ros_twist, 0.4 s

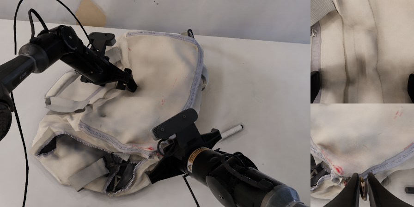R 304 -24 133, 54 46 -70, 67 -75 2, 10. L 498 131 71, 24 -42 -87, -34 -88 33, 99. Camera 0 -37 730, 56 8 -82, 13 -99 0

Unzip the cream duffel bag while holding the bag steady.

right_twist: {linear: {x: 0.119, y: -0.044, z: -0.002}, angular: {x: -0.01, y: -0.02, z: -0.24}}
right_gripper: {position: 0.000}
left_twist: {linear: {x: 0.000, y: -0.001, z: 0.000}, angular: {x: 0.00, y: 0.00, z: 0.00}}
left_gripper: {position: 0.099}
